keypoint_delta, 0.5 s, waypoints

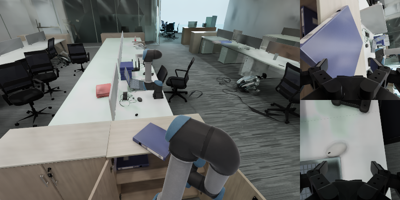R -40 827 2363, 0 97 24, 100 0 -1, 85. L 141 815 725, -42 46 78, 2 -86 52, 85. Camera 1342, 0 53 85, 100 0 0

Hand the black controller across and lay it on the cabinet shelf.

R500500500 L532531480469454484491473528
